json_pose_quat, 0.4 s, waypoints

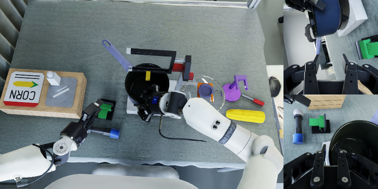R 408 -14 151, 27 57 -78, 96 -25 15, 25. L 384 128 165, 83 -43 -34, -24 28 -93, 49. Camera 122 -36 988, 36 1 -93, 4 -100 0
{"right": {"position": [0.408, -0.014, 0.151], "rotation": [0.141, -0.731, -0.596, -0.302], "gripper": 0.025}, "left": {"position": [0.384, 0.128, 0.165], "rotation": [0.330, -0.375, 0.729, -0.468], "gripper": 0.049}}

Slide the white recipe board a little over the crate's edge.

{"right": {"position": [0.407, -0.015, 0.148], "rotation": [0.140, -0.732, -0.596, -0.297], "gripper": 0.026}, "left": {"position": [0.458, 0.275, 0.201], "rotation": [0.361, -0.322, 0.837, -0.257], "gripper": 0.050}}
